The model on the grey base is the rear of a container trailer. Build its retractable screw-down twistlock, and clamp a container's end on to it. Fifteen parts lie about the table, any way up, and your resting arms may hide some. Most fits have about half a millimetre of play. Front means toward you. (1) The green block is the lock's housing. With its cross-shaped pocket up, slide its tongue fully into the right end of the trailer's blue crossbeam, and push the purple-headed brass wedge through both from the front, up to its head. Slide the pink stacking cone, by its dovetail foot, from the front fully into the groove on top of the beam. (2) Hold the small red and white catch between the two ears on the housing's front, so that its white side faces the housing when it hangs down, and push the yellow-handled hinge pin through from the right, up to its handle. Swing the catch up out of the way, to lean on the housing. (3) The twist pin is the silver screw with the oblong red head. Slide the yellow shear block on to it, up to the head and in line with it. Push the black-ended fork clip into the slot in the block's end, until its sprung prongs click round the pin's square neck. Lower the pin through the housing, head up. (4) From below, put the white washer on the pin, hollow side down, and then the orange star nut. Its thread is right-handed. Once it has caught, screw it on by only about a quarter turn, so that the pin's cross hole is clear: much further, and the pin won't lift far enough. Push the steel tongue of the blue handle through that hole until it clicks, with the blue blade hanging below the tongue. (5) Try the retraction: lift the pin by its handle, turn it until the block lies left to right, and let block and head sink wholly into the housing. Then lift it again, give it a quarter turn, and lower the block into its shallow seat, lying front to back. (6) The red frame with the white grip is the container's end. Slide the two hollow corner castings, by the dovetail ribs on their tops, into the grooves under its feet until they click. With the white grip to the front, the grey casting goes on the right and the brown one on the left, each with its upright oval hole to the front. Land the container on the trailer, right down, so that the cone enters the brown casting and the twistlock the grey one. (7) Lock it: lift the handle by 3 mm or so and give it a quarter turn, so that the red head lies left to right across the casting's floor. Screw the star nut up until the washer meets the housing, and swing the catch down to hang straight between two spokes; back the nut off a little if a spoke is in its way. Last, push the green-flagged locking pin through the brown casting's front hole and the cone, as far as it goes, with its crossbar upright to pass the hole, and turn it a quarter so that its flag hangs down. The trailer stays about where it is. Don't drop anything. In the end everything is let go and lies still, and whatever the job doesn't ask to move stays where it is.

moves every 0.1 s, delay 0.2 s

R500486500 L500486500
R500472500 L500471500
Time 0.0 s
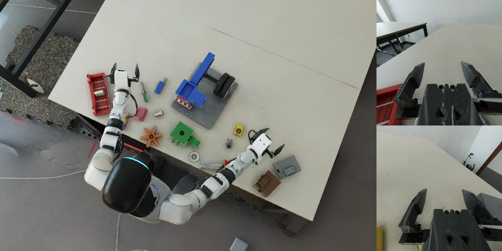C577 R589840316578523558562486423084e521812261 L435836392504513599600501496084e426817303

R499453499502496501500 L500453497502505499500
R498443498504492502500 L499444493503510497500
R494447488508480503500 L494454480506523496500
R488458480511469504500 L492467469507534494500
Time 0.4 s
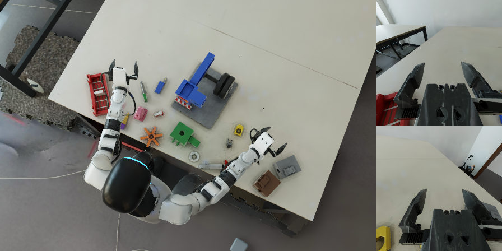C577 R589829316577522560564485424084e522813256 L435825392507512599600501493084e423818301

R481463469511463504500 L487475456507540495500
R475461465510460504500 L488474449507543496500
R471458459507462503500 L484474442505541499500
R470459456505465503500 L482475438503539501500
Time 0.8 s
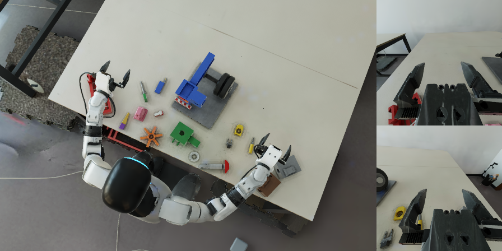C577 R585816307549520585587494451084e526810242 L432816380547507588588499453084e408818294

R469460453502469503500 L479476436500536502500
R470459452500472503500 L479474436499535503500
R473463457498476503500 L479477444497530503500
R476467462498480503500 L481480451496525503500
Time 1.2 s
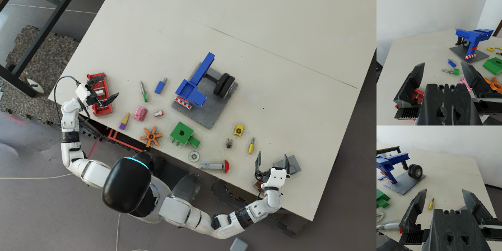C577 R574803292507520598600498493084e530801229 L427810358583510555555502417084e394811288

R487478476500489502500 L486486471497514501500
R496487488502496502500 L491490488499505500500
R501493495 L493493498
R502494496 L493494501
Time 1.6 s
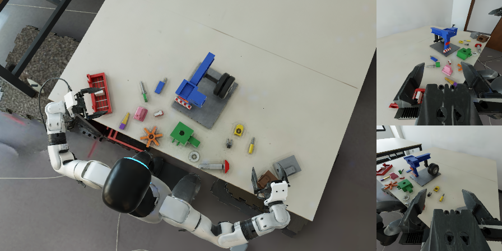C577 R566795282485524596599500516084e531793224 L423805342595516528529499404084e388804285

R502494496 L494495501
R503494497 L494495501
R502496497 L495496501
R501498498 L497498501
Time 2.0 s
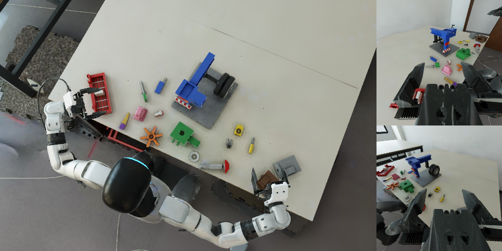C577 R566794281484523596599501516084e531793224 L422805342595515528529499404084e387804285

hold
hold
hold
hold
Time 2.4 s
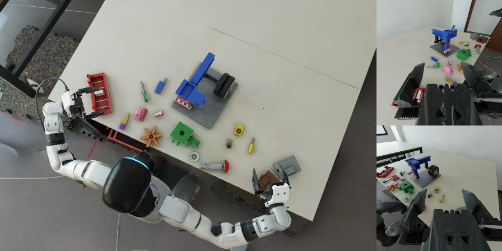C577 R566793281485522596599501515084e531792223 L421804342594515529530499405084e387804285

L512505500497503498460
L525509501495505497460
L543516498490511496470
L554521495488515497489
L559524490486518499500e514505520
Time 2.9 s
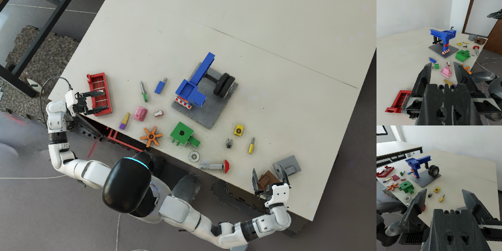C577 R566793281485522596599501515084e531792223 L426805343596513525526496404047e389805287

L560526487485519501500e516503522
L560525483486520504500
L560524482487521506500
L558527479489520511500
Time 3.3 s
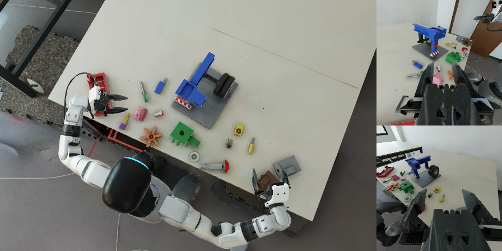C577 R566793281485522596599501515084e531792223 L448812340599514501503479402040e395807295

L556529478491520514500
L555528477496519518500
L555527476500519520500
L553528474506519523500
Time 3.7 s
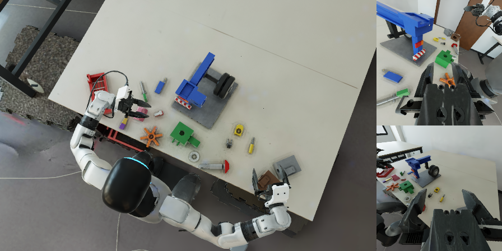C577 R566793281485522596599501515084e531792223 L466819334595523478486469406040e404808303

L552528473511519524500
L549528473518519525500
L547527473523520525500
L541527474528520523500
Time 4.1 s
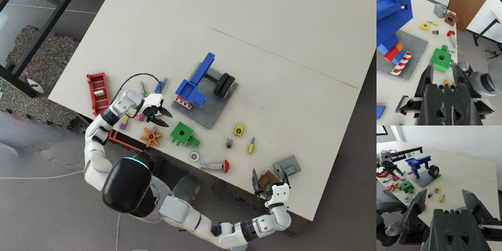C577 R566793281485522596599501515084e531792223 L485826325579547461472471409040e418806312

L536526476530520521500
L526524479528518518500
L521520481526516515500
L512512490518510509500
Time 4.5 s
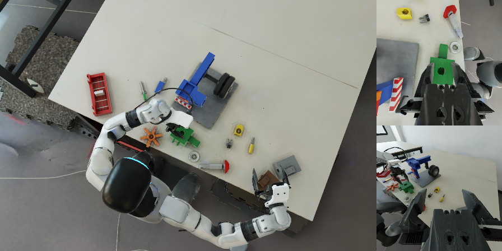C577 R566793281485522596599501515084e531792223 L499835315554576462455488412040e434801315

L506504497510505504500
L503499502505502501500
L505497501504502499500
L505496501504502499500
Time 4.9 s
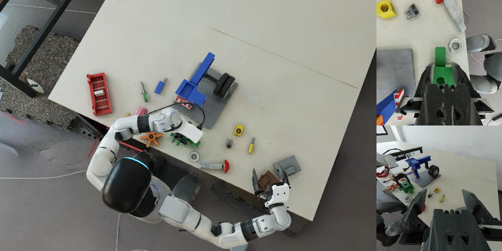C577 R566793281485522596599501515084e531792223 L502840311541586470446496416040e442799314

L505496501504502499500
L504497500503502499500
L503498500
L502498499
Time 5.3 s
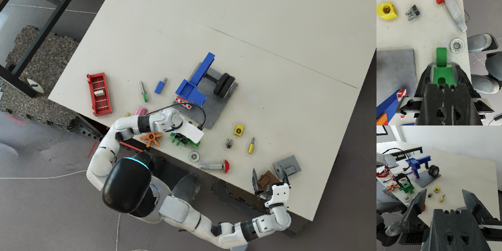C577 R566793281485522596599501515084e531792223 L503839312541587472446498416040e442799314

hold
hold
hold
L503504498
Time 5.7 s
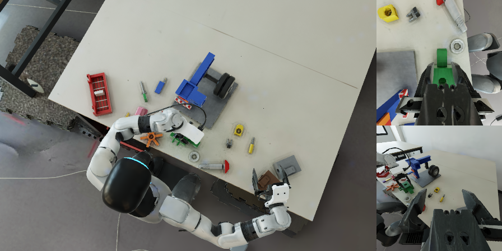C577 R566793281485522596599501515084e531792223 L504839312541587472445500417040e443798314

L505507497
L507510497
L506512497
L505515496
L505515495499500500500
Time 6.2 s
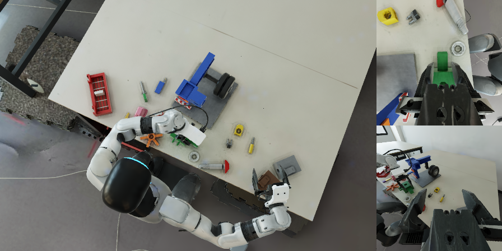C577 R566793281485522596599501515084e531792223 L506840311542587473444501417040e444799313

L505516496
L505515495
L503513496
L502511497
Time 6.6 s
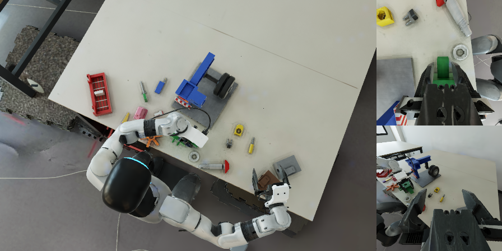C577 R566793281485522596599501515084e531792223 L508845309542586472444501417040e447801311

L501508498
L499505498
L498504499
L499503498
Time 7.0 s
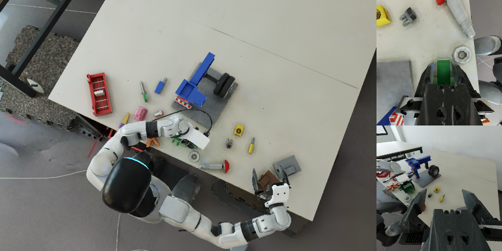C577 R566793281485522596599501515084e531792223 L509847308542586473444501417040e448802310

L499503498
L498503499
L499502499
hold
hold
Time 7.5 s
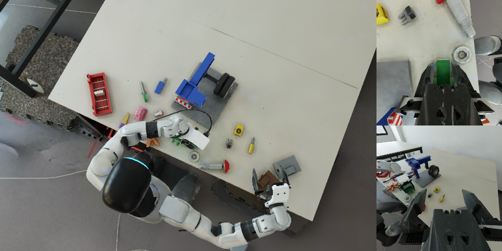C577 R566793281485522596599501515084e531792223 L509848308542586472444500417040e448802310

L500501500500501500460
L500500500500501500460
L500500500500500500475
L500500500500500500474
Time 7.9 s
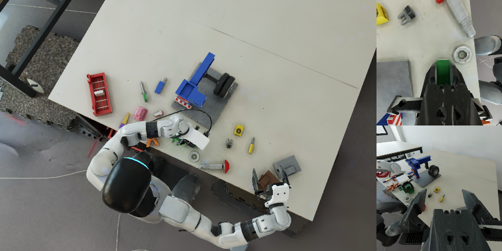C577 R566793281485522596599501515084e531792223 L509848308542586472444500417026e448802310

L500500500500500500474
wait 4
R500502502499500498500e500501500
R499508507498500495500e499504500
R496516514497500490500e497509500
R492523522497499486500e495513499
R485524529499498482500e494516500
